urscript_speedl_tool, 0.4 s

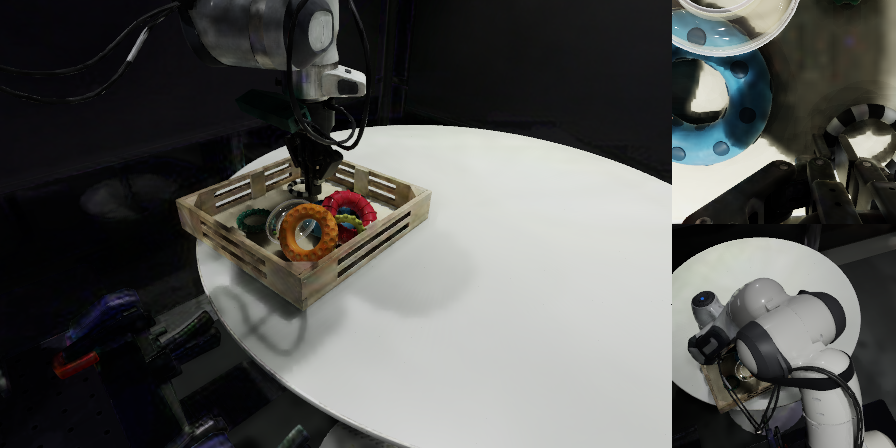R -41 330 646, -2 100 1, -68 -2 74, 11. Camera 359, 0 53 84, 100 -1 0

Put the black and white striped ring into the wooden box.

speedl(in_tool([-0.002, -0.001, 0.001, 0.00, 0.00, 0.00]), a=5)
rq_move(255)
